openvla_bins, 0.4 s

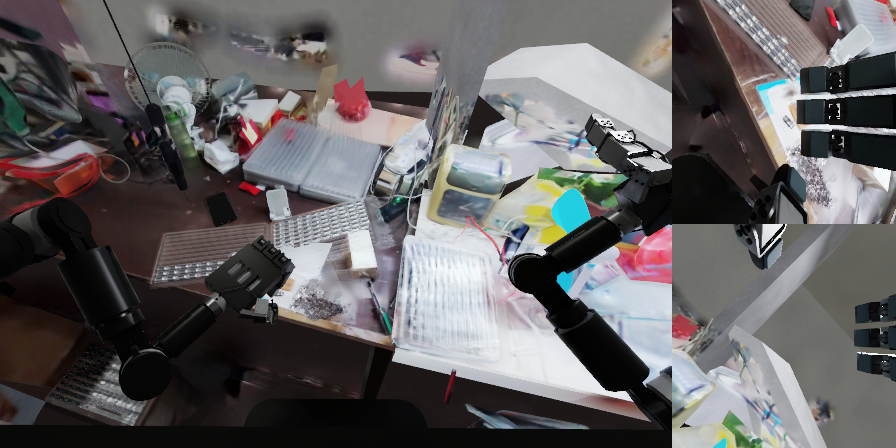R 479 -171 528, -19 -63 75, -98 18 -10, 114, tips -112 -40 144, -161 -173 131, -136 -195 131, -110 -215 123. L -149 178 773, -10 60 79, -1 -80 60, 19, tips -110 71 127, -94 94 120, -69 111 122, -48 131 116. Base. Camera 805, 0 -67 -74

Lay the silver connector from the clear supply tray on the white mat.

128 128 128 128 128 128 255 128 128 128 128 128 128 128 128 128 128 128 128 128 128 128 128 128 128 42 128 128 128 128 128 128 128 128 128 128 128 128 122 128 128
